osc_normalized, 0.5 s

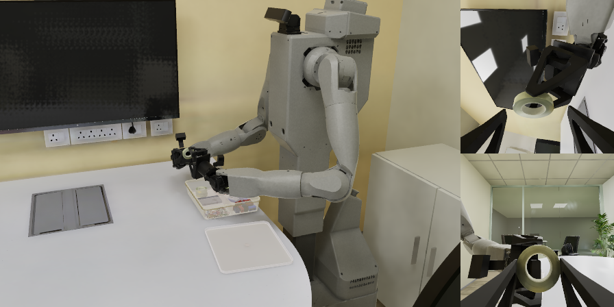R 505 -85 222, 1 87 49, 100 0 -1, 51. L 499 -57 215, 30 -93 21, -1 -22 -98, 76. Camera 973 1693 888, -33 -88 -34, -94 35 0

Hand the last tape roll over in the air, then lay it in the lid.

[-0.006, 0.000, -0.004, 0.001, 0.001, -0.006, 0.16, 0.015, -0.025, 0.021, 0.000, 0.004, 0.006, 0.15]
